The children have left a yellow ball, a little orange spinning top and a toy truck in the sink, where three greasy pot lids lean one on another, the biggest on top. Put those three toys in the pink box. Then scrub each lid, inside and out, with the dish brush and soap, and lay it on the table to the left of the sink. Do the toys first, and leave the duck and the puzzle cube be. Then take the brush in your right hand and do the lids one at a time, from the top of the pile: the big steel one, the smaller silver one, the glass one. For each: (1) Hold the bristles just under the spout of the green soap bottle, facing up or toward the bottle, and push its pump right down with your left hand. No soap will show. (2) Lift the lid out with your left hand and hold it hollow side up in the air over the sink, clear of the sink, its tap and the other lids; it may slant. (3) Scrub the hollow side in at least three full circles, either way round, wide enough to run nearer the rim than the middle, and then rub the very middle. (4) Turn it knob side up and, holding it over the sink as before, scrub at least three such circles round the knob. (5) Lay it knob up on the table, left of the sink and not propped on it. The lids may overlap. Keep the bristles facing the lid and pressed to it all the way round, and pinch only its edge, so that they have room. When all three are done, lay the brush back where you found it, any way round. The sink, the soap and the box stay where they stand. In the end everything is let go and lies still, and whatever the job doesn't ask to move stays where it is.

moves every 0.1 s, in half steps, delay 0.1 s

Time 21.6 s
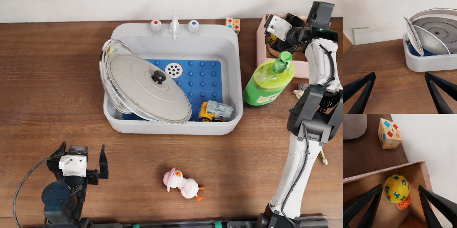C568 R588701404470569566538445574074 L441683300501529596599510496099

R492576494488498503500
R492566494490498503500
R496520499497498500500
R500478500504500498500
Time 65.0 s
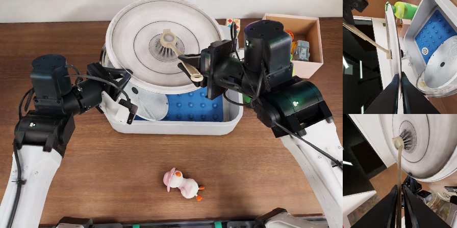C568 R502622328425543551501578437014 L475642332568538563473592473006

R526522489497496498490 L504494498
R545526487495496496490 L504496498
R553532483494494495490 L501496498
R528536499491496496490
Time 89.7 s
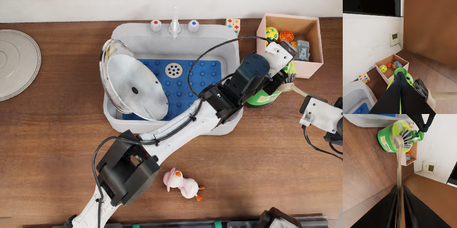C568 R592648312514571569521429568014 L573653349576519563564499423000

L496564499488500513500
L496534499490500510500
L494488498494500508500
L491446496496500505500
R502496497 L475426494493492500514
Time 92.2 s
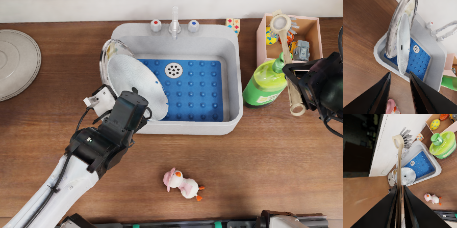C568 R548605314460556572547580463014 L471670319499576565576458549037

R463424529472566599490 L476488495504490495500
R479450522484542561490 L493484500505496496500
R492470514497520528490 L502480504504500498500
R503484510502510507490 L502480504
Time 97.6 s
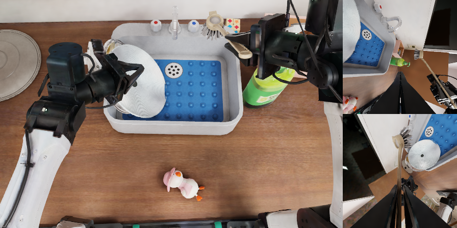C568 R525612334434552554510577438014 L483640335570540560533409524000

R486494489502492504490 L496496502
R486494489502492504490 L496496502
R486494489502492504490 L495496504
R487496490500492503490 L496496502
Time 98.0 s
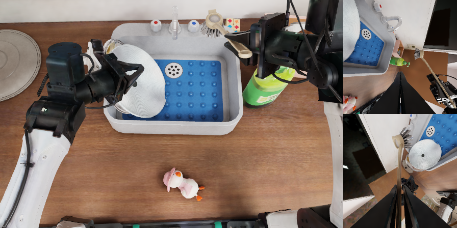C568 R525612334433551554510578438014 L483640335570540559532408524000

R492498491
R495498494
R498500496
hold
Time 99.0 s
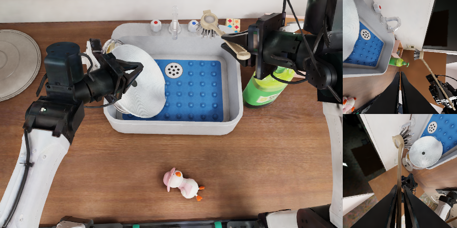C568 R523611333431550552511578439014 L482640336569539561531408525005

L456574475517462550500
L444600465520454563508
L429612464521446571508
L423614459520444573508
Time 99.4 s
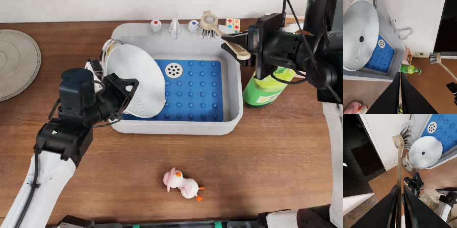C568 R523611332431550552511578439014 L477655331549549572546415526005

L419608454521446571505
L425594456522452564505
L434582455519458557500
L461562468509474537500
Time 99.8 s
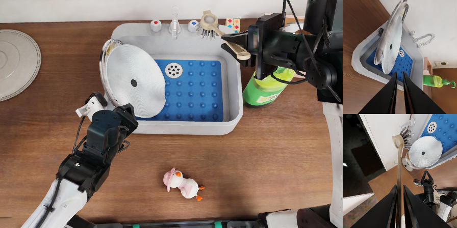C568 R523611332431550552511578439014 L470675323517552584564430530012

L484548478502490521500
L494522491502496511500
L499514492500498507500
L498508493500498507500
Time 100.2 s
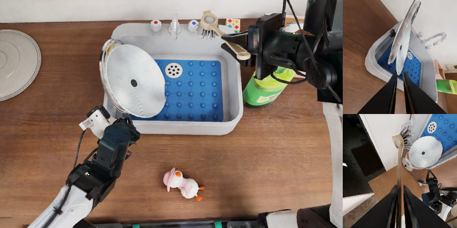C568 R523611332431550552511578439014 L468682320507552585569436533013

L498504493501498506500
L498504493
L499504494
L496504495
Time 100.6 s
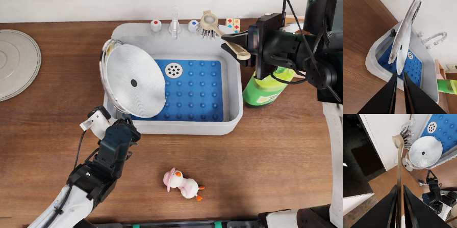C568 R523611332431550552511578439014 L468682320507552585569436533013

L497502498
hold
hold
hold
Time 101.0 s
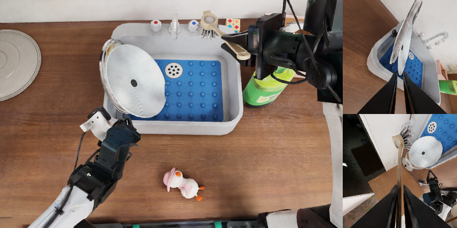C568 R523611332431550552511578439014 L468682320505552585570437534013

hold
L503506502496506499500
L504514508491510498500
L513512520489520494500
L517506533487526490500
L517500540491522488500
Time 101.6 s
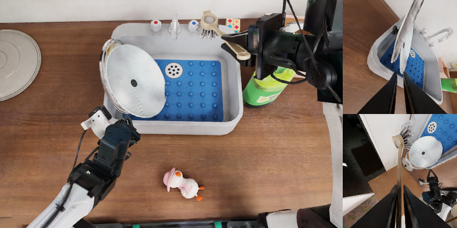C568 R523611332431550552511578439014 L468686320508556582572439534013

L517490548496516489500
L511490546502508491500
L505490546505502496500
L505490544505500496500
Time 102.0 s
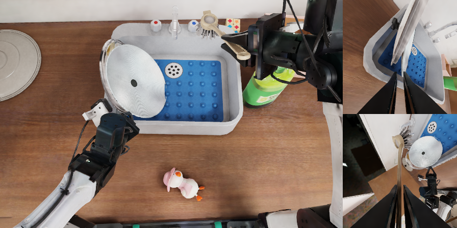C568 R523611332431550552511578439014 L468690325514560579572439533013

L506490545505500496500
L505488544506500495500
L504488541506500495500
L502484534505500496500
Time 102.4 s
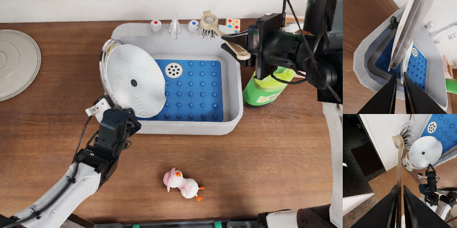C568 R523611332431550552511578439014 L469692328514560579572439533013

L500484530505500496500
L501482526505500496487
L500482523505500496487
L500482520
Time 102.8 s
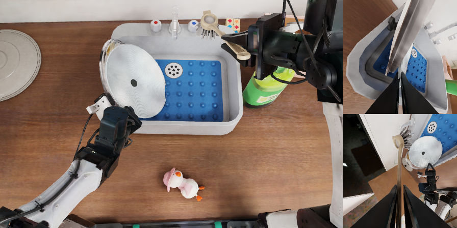C568 R523611332431550552511578439014 L470692330515559579571438533004

L498484519
L498484519
L498484519
L498484519
L500484517
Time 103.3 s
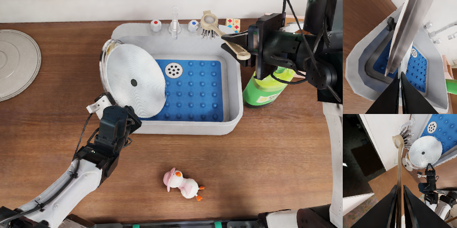C568 R523611332431550552511578439014 L470692331515559579572439532003

L500484517504498495497
L499484514504496495497
L500486513504496495497
L500486513504496495497
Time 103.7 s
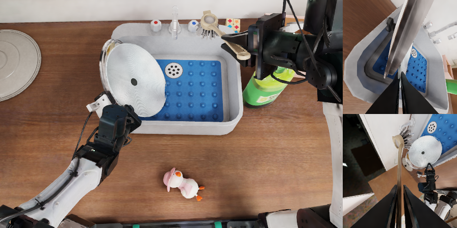C568 R523611332431550552511578439014 L469692331515559579573439531003

L499486512504496495497
L499486512504496495497
L500486510504496495497
L500486510504496495497
L500486510504496495497
L500486510504496495497
L500486510504496495497
L500486510504496495497
L500486510504496495497
L500486510504496495497
L500474510506496495497
L502460511508496493497
L510438510510494493497
L518416506512494491497
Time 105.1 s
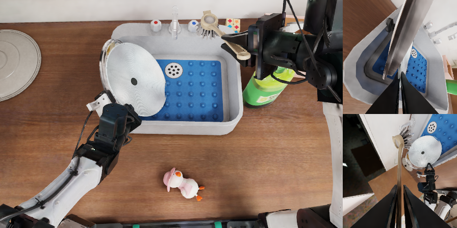C568 R523611332431550552511578439014 L470692332515560579573439532003

L522396504514494491497
L524378505518494489497
L521368498519502484497
L511380486515508484497
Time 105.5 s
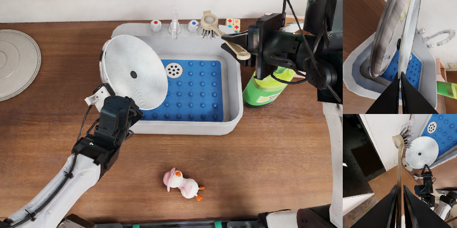C568 R523611332431550552511578439014 L471680333514558580569436534003

L506376472511522478497
L508366463509534472497
L517356465503546462497
L537354465495560456497
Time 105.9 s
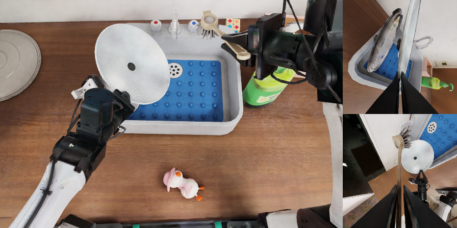C568 R523611332431550552511578439014 L469664330524556579563429531003

L554366475489570452497
L565380484485576446497
L571406496483576447497
L574420498481574446497
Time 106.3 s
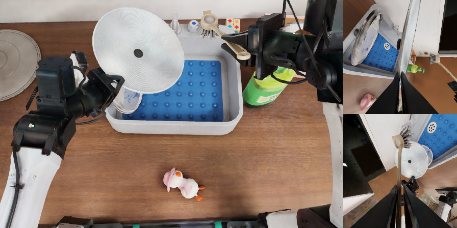C568 R523611332431550552511578439014 L471645331554554564551418527003

L572430501486566449497
L563436503489558452497
L546456499494542468497
L531474499497526480497
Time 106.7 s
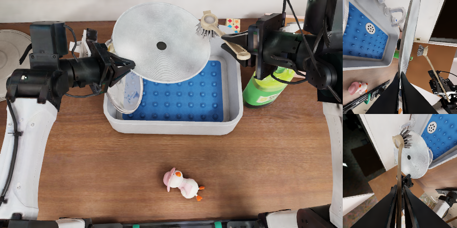C568 R523611332431550552511578439014 L479639337578547541538412528003

L520480490503518490497
L516480485505514494497
L516480479505512494497
L516480479505512494497
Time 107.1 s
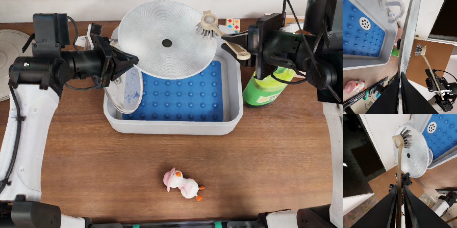C568 R523611332431550552511578439014 L480638339582545537536411529003

L516482479505512494497
L516482479505512494497
L513484482506512495497
L509486484505508496497
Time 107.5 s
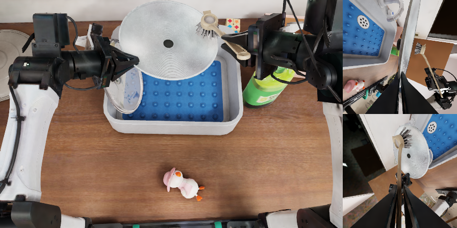C568 R523611332431550552511578439014 L481637338583544535535411528003

L506488489505506496497
L503490492
L502492494
L501494496
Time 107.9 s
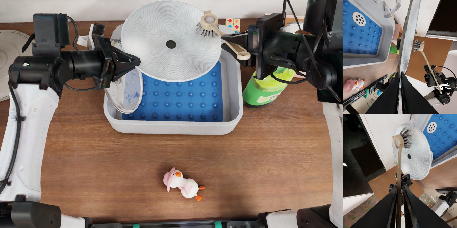C568 R523611332431550552511578439014 L481637337585542533534410526003

L500496497
L500496497
L498496499
hold
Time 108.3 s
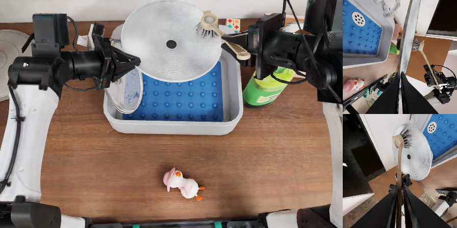C568 R523611332431550552511578439014 L481636337585541533534410525003

hold
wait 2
R492516507492514517490
R484534511485528534490
R470562523488522529490
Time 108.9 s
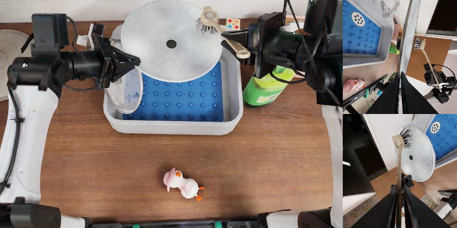C568 R523610334430545556506581442014 L481636336585541533534409525003

R458582539491512518490
R426584565491510516490
R401584575487512518490
R384556540488510519490
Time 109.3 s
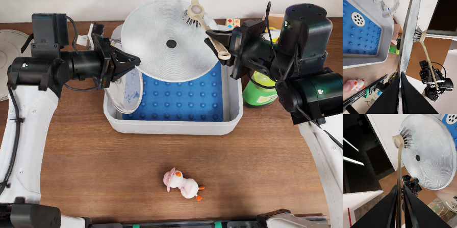C568 R513615340428532562492585447014 L481636336585541533534409525003

R386542504488510516490
R407520450494506508490
R426506416498502503490
R462504388498498496490
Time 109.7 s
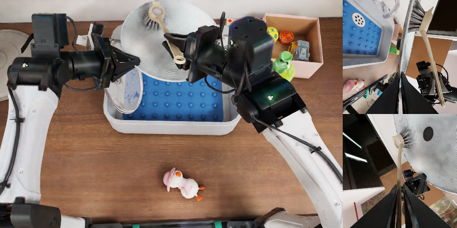C568 R493617336425526561487584448014 L481636337585542534534410525003

R484504375493494492490
R522496384489492492490
R545482394488490493490
R571484426480494493490
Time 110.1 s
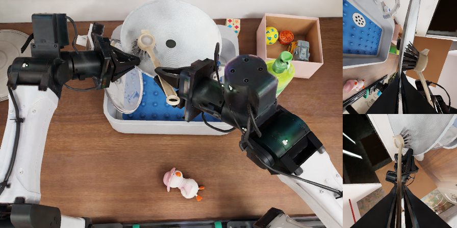C568 R493614314422530556493583445014 L481636337585542534534410525003

R584482448476492495490
R588502499475494494490
R583518533477492490490
R571536566492490487490
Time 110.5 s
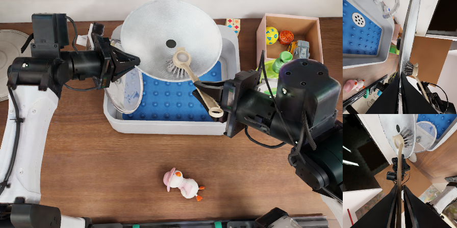C568 R511611308427541554494576435014 L481636337585541533534409525003

R565548587506488482490
R541566609506492485490
R523578625504498491490
R478576629500504500490 L502498497
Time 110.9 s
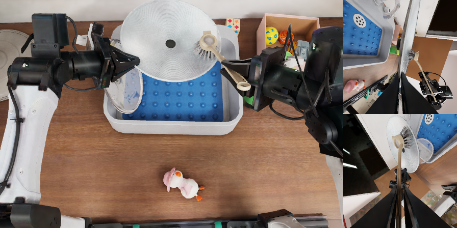C568 R523614323430543557498579439014 L481636337584542534535410525003

R443574622496508509490
R412562594491510516490
R395552576486512522490
R390538530487512520490
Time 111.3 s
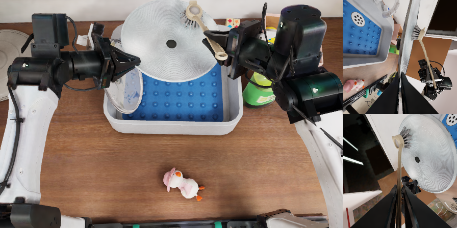C568 R513617341428532561493585447014 L481636336585541533534409525003

R390528497490510517490
R409518448493506510490 L497504500
R427508415498502503490 L497504500
R462504388497498498490
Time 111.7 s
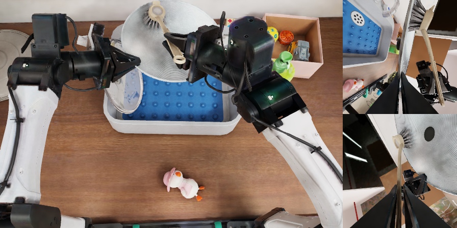C568 R493617336425526561487584448014 L481636336585541533534409526003

R484502375495494494490
R522494384489494492490
R545484394487490490490
R571484429480494493490
